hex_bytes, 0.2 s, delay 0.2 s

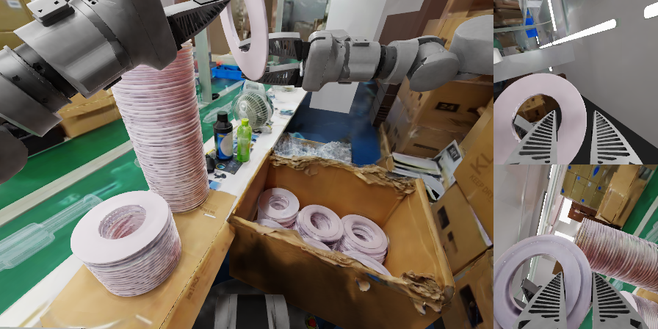R 3 69 451, -99 2 11, 6 93 35, 51. L -41 -54 372, 63 -41 66, -1 -86 -51, 65. Base. Camera 543, 1 59 81, 100 -2 0

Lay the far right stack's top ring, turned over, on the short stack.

8077F38017FE8047FAAAA7E77FE81C7FB7FD7F85E8800800800
